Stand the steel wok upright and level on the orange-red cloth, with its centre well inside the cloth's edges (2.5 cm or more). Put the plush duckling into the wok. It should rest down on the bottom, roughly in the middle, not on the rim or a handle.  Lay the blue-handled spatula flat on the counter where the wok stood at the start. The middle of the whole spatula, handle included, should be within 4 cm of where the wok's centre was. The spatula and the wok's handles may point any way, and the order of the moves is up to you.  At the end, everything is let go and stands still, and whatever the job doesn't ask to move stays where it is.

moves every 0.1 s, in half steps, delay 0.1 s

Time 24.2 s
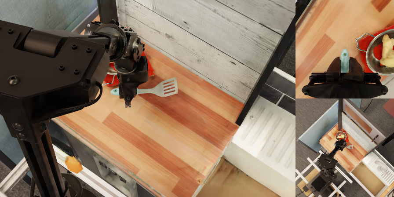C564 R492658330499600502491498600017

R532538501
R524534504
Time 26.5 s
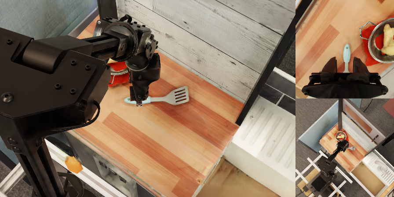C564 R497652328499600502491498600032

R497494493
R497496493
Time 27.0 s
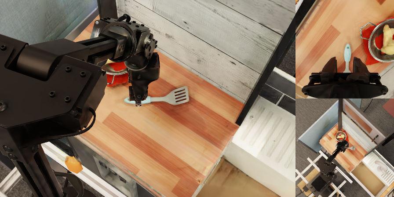C564 R496651327499600502491498600032

hold
hold
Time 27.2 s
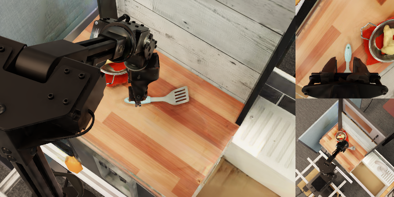C564 R496651327499600502491498600032

hold
hold
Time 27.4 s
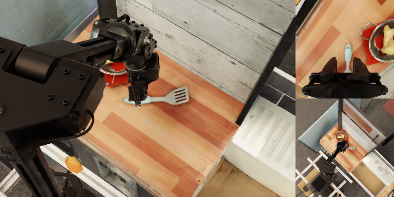C564 R496651327499600502491498600032

hold
hold
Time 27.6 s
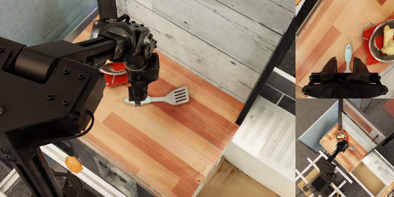C564 R496651327499600501491498600032

hold
hold
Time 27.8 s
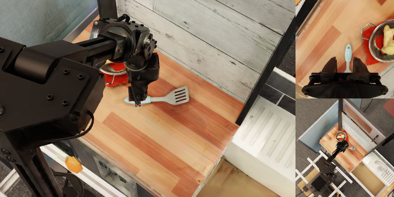C564 R496651327499600502491498600032

hold
hold
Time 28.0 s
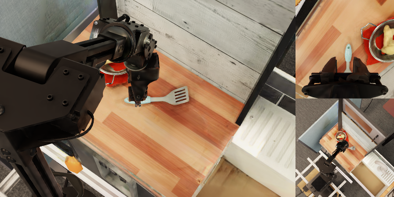C564 R496651327499600502491498600032

hold
hold
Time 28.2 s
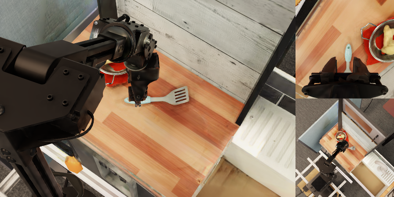C564 R496651327499600502491498600032

hold
hold
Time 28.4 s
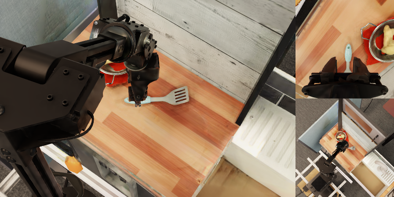C564 R496651327499600502491498600032

done
